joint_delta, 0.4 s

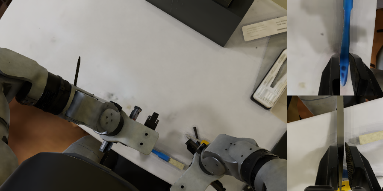R joints -72 -31 124 21 -10 -18 28, 155 -111 20, -25 6 -97, 23 97 0, 8. L joints -49 41 -94 -1 -36 30 -7, 150 34 19, 1 -42 -91, -100 -6 2, 11. Camera 111 -10 845, 16 9 -98, 50 -86 0

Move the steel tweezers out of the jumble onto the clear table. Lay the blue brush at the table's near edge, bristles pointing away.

R451447495387515535531492 L454564529352440589528489
